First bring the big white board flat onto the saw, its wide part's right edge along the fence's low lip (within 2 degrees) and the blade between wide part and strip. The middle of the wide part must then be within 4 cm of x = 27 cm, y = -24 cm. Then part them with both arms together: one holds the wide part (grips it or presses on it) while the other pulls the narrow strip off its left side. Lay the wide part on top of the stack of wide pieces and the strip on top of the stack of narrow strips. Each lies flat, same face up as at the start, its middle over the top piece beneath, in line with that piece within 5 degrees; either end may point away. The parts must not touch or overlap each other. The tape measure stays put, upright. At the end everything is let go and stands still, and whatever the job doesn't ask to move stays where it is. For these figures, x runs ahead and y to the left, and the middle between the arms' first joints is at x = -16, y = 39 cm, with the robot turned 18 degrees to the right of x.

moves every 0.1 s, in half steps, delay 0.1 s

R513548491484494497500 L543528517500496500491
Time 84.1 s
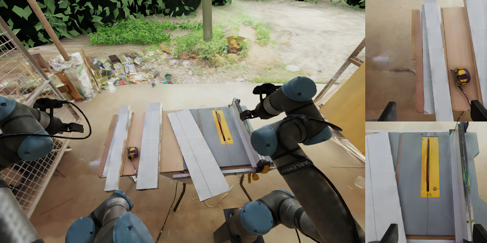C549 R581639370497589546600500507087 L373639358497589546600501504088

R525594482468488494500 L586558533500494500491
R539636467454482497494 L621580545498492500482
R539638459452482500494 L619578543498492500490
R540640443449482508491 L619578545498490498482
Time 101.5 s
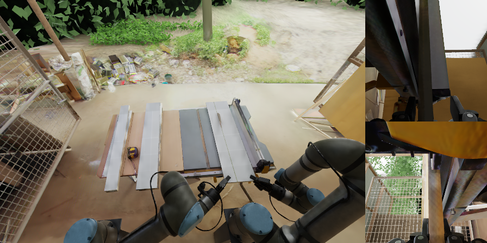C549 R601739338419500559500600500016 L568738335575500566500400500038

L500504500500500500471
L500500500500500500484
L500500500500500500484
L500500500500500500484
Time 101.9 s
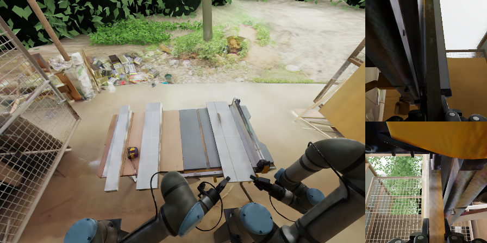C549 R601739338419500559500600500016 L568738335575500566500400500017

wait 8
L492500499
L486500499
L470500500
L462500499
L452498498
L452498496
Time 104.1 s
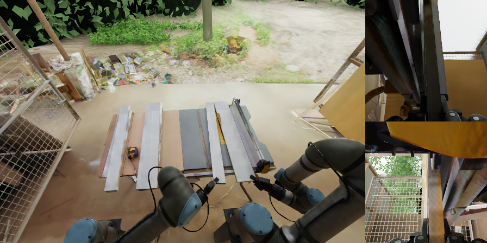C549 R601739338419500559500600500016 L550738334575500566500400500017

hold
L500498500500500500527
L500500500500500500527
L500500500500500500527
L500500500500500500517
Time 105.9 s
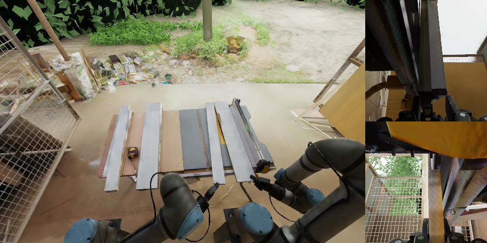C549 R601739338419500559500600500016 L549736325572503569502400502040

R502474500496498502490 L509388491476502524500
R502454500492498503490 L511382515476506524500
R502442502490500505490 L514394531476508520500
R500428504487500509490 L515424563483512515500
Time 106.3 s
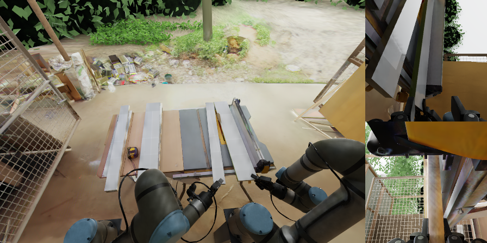C549 R601734338419501558498600496016 L550717324571523566517403516048

R502422506487500511490 L520442586483518511500
R503416508485500515490 L521470618488524505500
R503414510485502517490 L524480630490526503500
R505414514485504519490 L525492644492528501500
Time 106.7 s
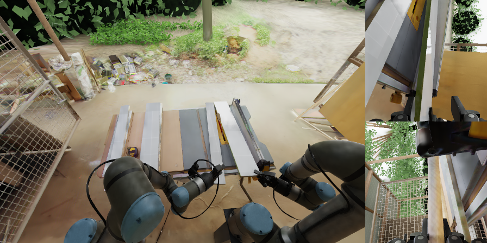C549 R601719339419499559490599487016 L554707341577533555525406522048

R505416516487504519490 L525496644490528501500
R505424516489504519490 L525496646490528499500
R503430516489502519490 L525498644490528499500
R503444512491502515490 L525498644490528499505
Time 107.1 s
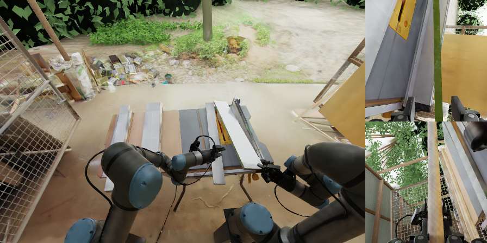C549 R602703342421494561476594478016 L559705370586536536530407523048

R503454512493502512490 L525498644490530501505
R502476506496502506490 L523500640490528499505
R500490504 L524500638490528499500
L522508628490524495500
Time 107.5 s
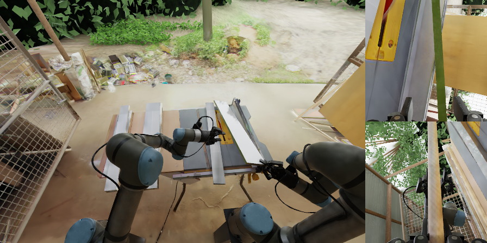C549 R603698343422492562470592475016 L564704393591538519533409523053

L523510620492522495500
L522520602493516491500
L523524592493514489500
L522530584491512485500
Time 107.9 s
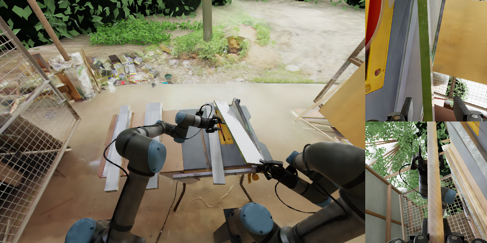C549 R603698343422492562470592475016 L568705414594535506533408523053

L522532582491512485500
L512522551495508492500
L504514520
L498506500
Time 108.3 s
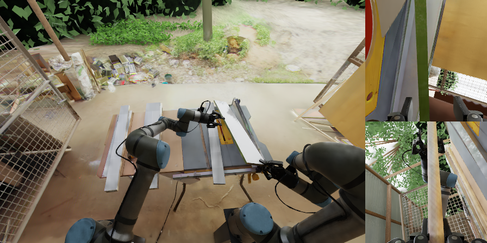C549 R602698343422492562470592475016 L572710426596528498527407525053

hold
hold
L516506499500498498500
L532512498
L548518498
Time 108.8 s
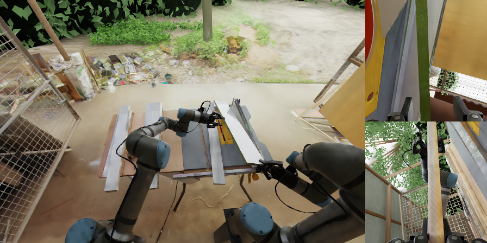C549 R602698343422492562470592475016 L573710426596527499527407524053

L548520498
L540518497
L532516496
L518512497498500500460
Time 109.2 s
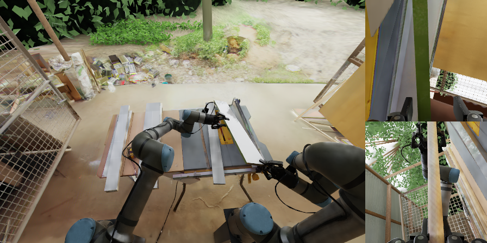C549 R602698343422492562470592475016 L581712426596527499526407524053

L508508499498500500460
L500506498498500500460
L500504498500500500465
L500502500500500500480
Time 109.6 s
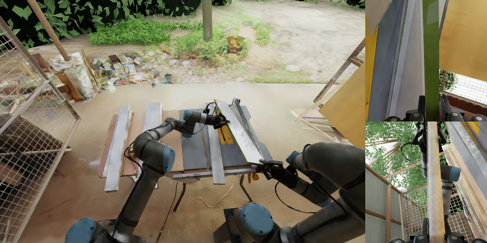C549 R602698343422492562470592475016 L582713426596527499526407525019

L500502500500500500483
L502502500500500500483
L502502500500500500483
hold
hold
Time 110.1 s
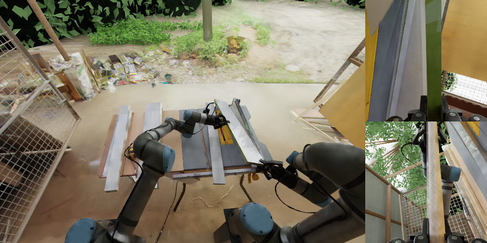C549 R602698343422492562470592475016 L582713426596527499526407525017

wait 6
R500500498500500500528
R500500498500500500528
R500500498500500500528
R500500500500500500519
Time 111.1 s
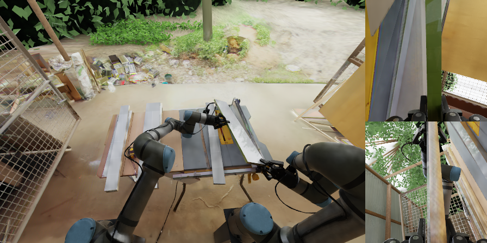C549 R602698343422492562471592475031 L582714426596527499526407525017

R500500500500500500506
hold
hold
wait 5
R525502482500500500519
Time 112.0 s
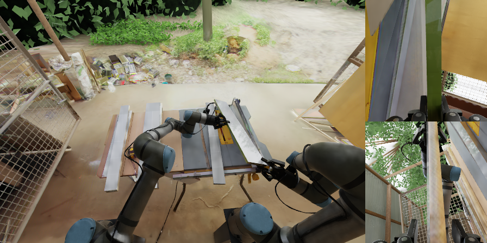C549 R602698343422492562471592475044 L582714426596527499526407525017

R549504462500500500519
R564506451500500500534 L496490500504500502490
R558508454500500500522 L492480499510500505490
R547508463500500500525 L488464499517500509490
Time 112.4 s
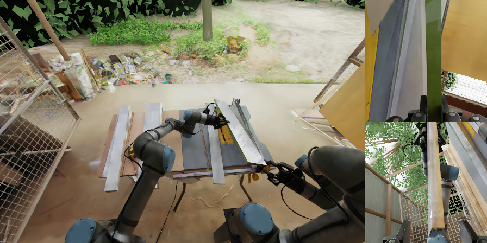C549 R610698337422492562471592475069 L582713425596528499527407524017

R538506469500500500513 L486450501521502512490
R521504484500500500509 L484444501523502516490
R510502495 L484444501523502516490
L486450501521500514490
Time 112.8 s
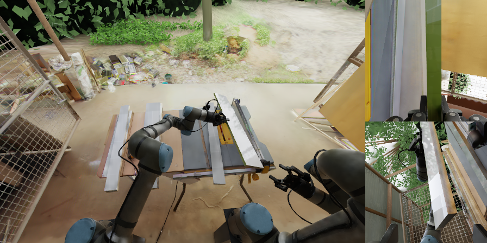C549 R616699332422492562471592475088 L580706425594535502535407512017

L488454499519502511490
L492472499512500507490
L496484500506500502490
L498494500
